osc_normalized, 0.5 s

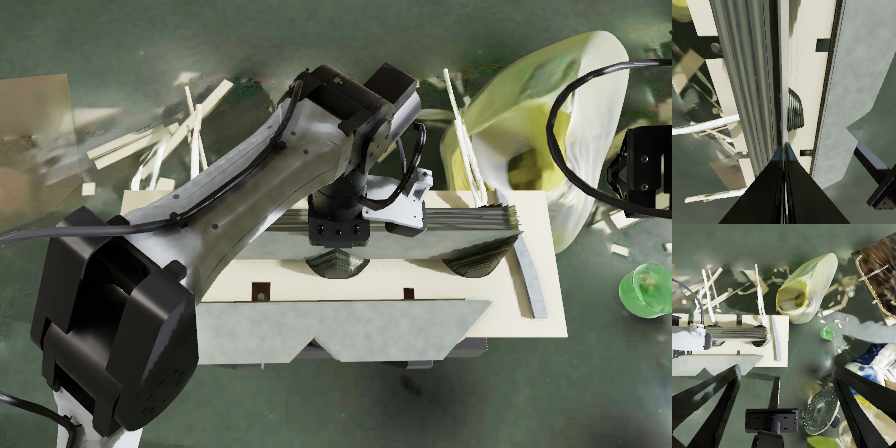R 282 -293 310, 48 -1 -88, 2 -100 2, 98. L 325 -6 90, -1 1 -100, -100 1 1, 2. Camera 53 2 712, 41 -1 -91, -1 -100 1

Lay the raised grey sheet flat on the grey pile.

[0.000, 0.000, 0.000, 0.000, 0.000, 0.000, -1.00, -0.032, 0.007, 0.163, 0.001, 0.065, 0.001, 1.00]
